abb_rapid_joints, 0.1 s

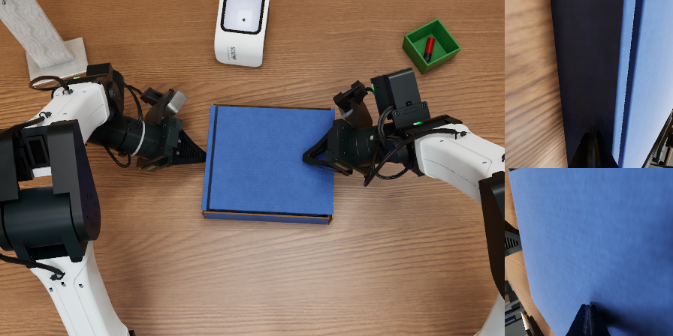R joints 16 110 57 -11 -47 32, 342 -26 58, 8 78 -62, -5 -61 -79, 0. L joints 6 126 79 -56 50 19, 354 158 38, -7 -78 -62, -5 -61 79, 0. Camera 35 39 905, 32 3 -95, -1 -100 -4
T_ROB_R: MoveAbsJ [16.1,110.1,57.4,-11.2,-47.0,32.5], vmax, fine, tool0;
T_ROB_R: g_MoveTo 0.0;
T_ROB_L: MoveAbsJ [5.9,126.2,78.7,-56.4,50.2,19.3], vmax, fine, tool0;
T_ROB_L: g_MoveTo 0.0;

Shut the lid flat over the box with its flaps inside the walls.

T_ROB_R: MoveAbsJ [13.5,108.6,60.6,-20.5,-48.1,27.3], vmax, fine, tool0;
T_ROB_L: MoveAbsJ [6.1,126.5,78.8,-55.9,50.2,18.9], vmax, fine, tool0;
